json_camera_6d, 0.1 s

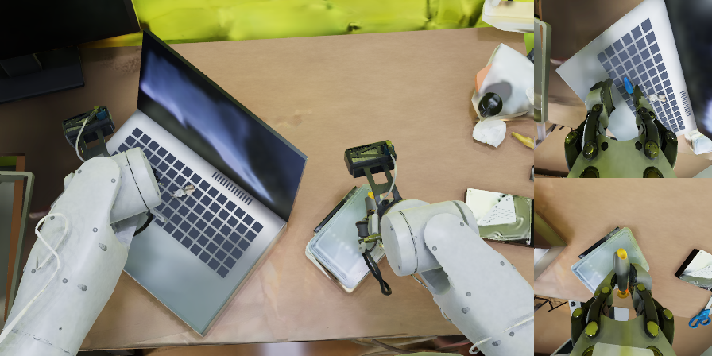R 174 64 1038, -9 -3 100, 97 -23 8, 19. L -216 11 1047, -13 -1 99, 92 -38 12, 31. Camera 1085, 0 -33 -94
{"right": {"position": [0.174, 0.064, 1.038], "rotation": [-0.223, -0.973, -0.052, 0.971, -0.227, 0.080], "gripper": 0.019}, "left": {"position": [-0.216, 0.011, 1.047], "rotation": [-0.370, -0.927, -0.062, 0.920, -0.375, 0.118], "gripper": 0.031}}

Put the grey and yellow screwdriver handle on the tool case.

{"right": {"position": [0.176, 0.056, 1.048], "rotation": [-0.210, -0.976, -0.059, 0.974, -0.214, 0.076], "gripper": 0.000}, "left": {"position": [-0.210, 0.010, 1.049], "rotation": [-0.404, -0.913, -0.055, 0.904, -0.408, 0.129], "gripper": 0.031}}
